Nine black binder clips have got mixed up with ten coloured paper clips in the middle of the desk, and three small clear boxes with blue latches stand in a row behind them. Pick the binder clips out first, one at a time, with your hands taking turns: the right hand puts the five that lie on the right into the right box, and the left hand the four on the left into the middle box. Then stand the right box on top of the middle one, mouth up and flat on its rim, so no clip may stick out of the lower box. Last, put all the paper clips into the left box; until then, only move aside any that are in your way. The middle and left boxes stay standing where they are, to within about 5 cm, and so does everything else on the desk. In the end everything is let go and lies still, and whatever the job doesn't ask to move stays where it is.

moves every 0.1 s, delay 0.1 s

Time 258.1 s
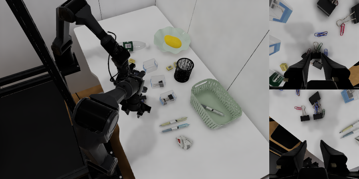C556 R494702349499600496597500475042 L487715402507599513440515421032

R496501502502495499500 L500500501500500500490
R500500504502498499500 L500500500500500500490
R502501504
R502501503 L500499500
R502501503 L500498501
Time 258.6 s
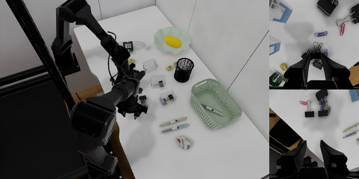C556 R493702349500600497597500477042 L487715402507599513440515421032

R501501503 L500491501
R501501502 L500484500
L500478500
L501474499
L502475497
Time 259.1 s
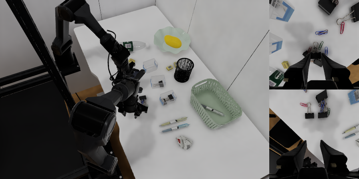C556 R493702350500600498597499477042 L487711403507599514440515422032

L502478496
L502481496
L502482496
L501483496
L501483495
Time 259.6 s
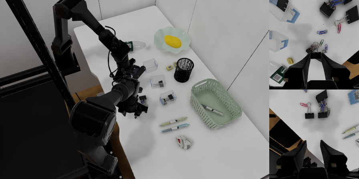C556 R493702350500600498597499477042 L487707403507599514440516422032

L501483495
L502486495
L502489495
L501491495
L501491495
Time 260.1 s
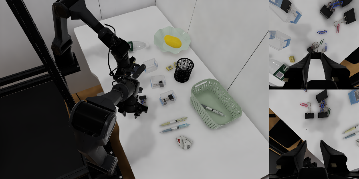C556 R493702350500600498597500477042 L487705404507599514440516422032

L501492495
L501493495
L500496497
L500498498
hold
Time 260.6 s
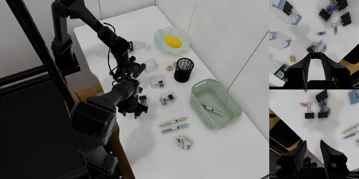C556 R493702350500600498597500477042 L488703402508599513440515421032

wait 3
L511498499498493499490
L522495499496486497490
L530495500494481497490
L532498502494478498490
L532500502494477499490
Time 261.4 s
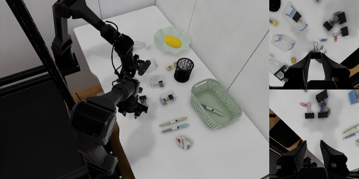C556 R493702350500600498597500477042 L496699401511599508453512413032

L531501502494477499490
L531503501494477499490
L531504501494477499490
L532505502494477500490
L532505502493477500490
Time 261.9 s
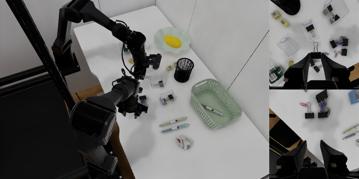C556 R493702350500600498597500477042 L512698400513599502485504401032

L532506502493477500490
L531507502493477500490
R501502514 L524508502495482501490
R502504529500499500500 L516508502496487501490
R502504536 L510507503498491502490
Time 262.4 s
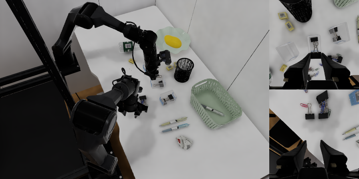C556 R493703353500600497598500479042 L521698400515599498507497400032

R502503534 L505510503499494501490
R502503529501500500500 L503513503500496501490
R502502523 L502515503500497501490
R501502519 L501515503
R500501515 L501515504
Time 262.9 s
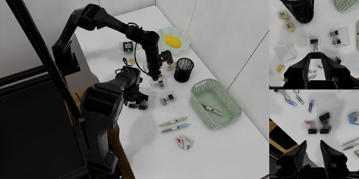C556 R494705367501600499598499481042 L523700400514599498511496401032

R500501512 L501514504
R500500509 L501513504
R500499504 L500512504
L500510504
R499499499 L500510504500498501514
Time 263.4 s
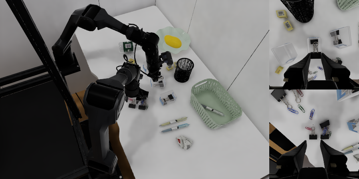C556 R495705370501600500598499481042 L523701400514599498511496401034

R499499498 L501509504500498501511
R499499498 L501509504500498501506
R499499498 L500508503
L500505502
L500502501
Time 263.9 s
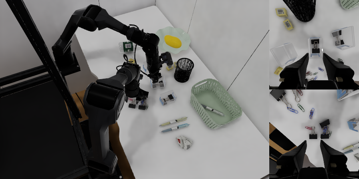C556 R495705370500600499598499480042 L523703401513599498512496401042

L500501500
hold
L500497500
L500494500
L500491500
L499489500
L500490500
L500492500
L501492499
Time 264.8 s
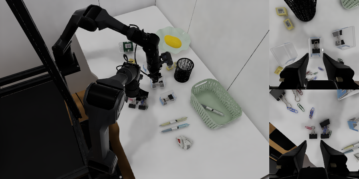C556 R495705370500600499598499480042 L522703401513599498513497401042

L501492499
L501492499
L500492499
L500493499
L500495500
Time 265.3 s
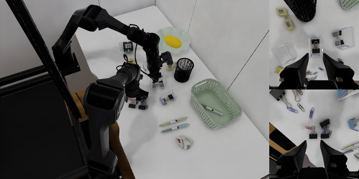C556 R495705370500600499598499480042 L523702401513599498513496401042

L501496499
L501497499
hold
hold
hold
